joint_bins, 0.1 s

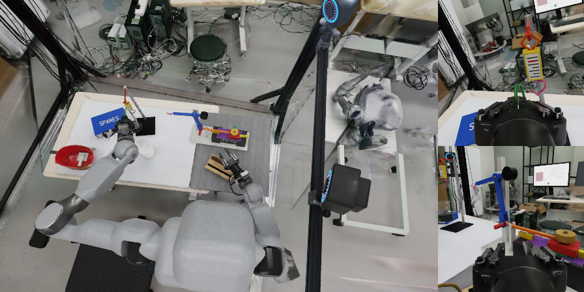R joints -74 66 12 115 14 -15 -13, 477 -20 148, 77 60 -21, 61 -79 0, 34. L joints 39 -12 4 -109 -87 20 -50, 582 515 251, 80 40 -44, 33 -91 -23, 6. Camera 62 -32 1294, 36 2 -93, 10 -99 1

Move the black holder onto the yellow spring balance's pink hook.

128 128 128 128 128 128 128 98 127 126 128 126 128 129 125 0
